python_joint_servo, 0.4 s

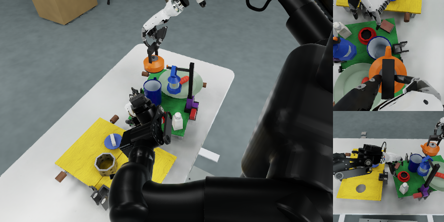R joints 93 -42 6 72 -54 36 -23, 514 -177 220, -5 42 -91, 99 11 0, 18, tips -17 122 198, -18 160 214, -29 117 165, -49 121 160, -70 124 156. L joints -72 19 -8 -82 70 -16 28, 425 -22 63, -21 -49 -84, 92 -39 0, 72, tips 17 84 205, 18 184 206, 30 114 157, 51 119 153, 72 124 149. Camera 112 398 697, 33 -55 -77, -86 -51 0
right.servo_j([1.622, -0.736, 0.113, 1.260, -0.936, 0.622, -0.403])
right.gripper.move(0.018)
right.move_thumb(-0.017, 0.122, 0.198)
right.move_index(-0.018, 0.160, 0.214)
right.move_middle(-0.029, 0.117, 0.165)
right.move_ring(-0.049, 0.121, 0.160)
right.move_little(-0.070, 0.124, 0.156)
left.servo_j([-1.264, 0.326, -0.147, -1.434, 1.223, -0.283, 0.487])
left.gripper.move(0.072)
left.move_thumb(0.017, 0.084, 0.205)
left.move_index(0.018, 0.184, 0.206)
left.move_middle(0.030, 0.114, 0.157)
left.move_ring(0.051, 0.119, 0.153)
left.move_little(0.072, 0.124, 0.149)

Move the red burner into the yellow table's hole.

right.gripper.move(0.000)
right.move_index(-0.018, 0.159, 0.214)
left.servo_j([-1.275, 0.224, -0.132, -1.381, 1.232, -0.274, 0.515])
left.gripper.move(0.069)
